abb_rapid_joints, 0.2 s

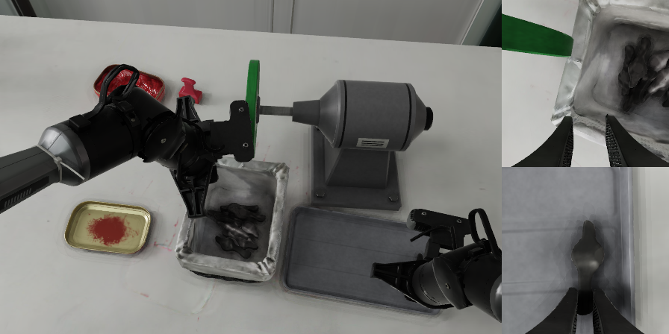R joints 12 91 -30 -14 22 33, 253 -267 16, 24 -5 -97, -15 -99 1, 11. L joints -36 102 -75 2 43 42, 360 62 135, 35 -19 -92, -92 -22 -31, 24. Camera 1 -38 724, 53 6 -85, 10 -99 0
T_ROB_R: MoveAbsJ [12.2,90.6,-30.4,-14.2,22.0,32.7], vmax, fine, tool0;
T_ROB_R: g_MoveTo 10.8;
T_ROB_L: MoveAbsJ [-36.2,101.6,-74.6,1.5,43.2,41.6], vmax, fine, tool0;
T_ROB_L: g_MoveTo 23.7;

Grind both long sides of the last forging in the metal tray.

T_ROB_R: MoveAbsJ [12.0,88.9,-30.5,-14.0,21.8,32.6], vmax, fine, tool0;
T_ROB_R: g_MoveTo 0.0;
T_ROB_L: MoveAbsJ [-31.5,103.2,-79.1,-5.3,44.4,51.3], vmax, fine, tool0;
T_ROB_L: g_MoveTo 23.9;
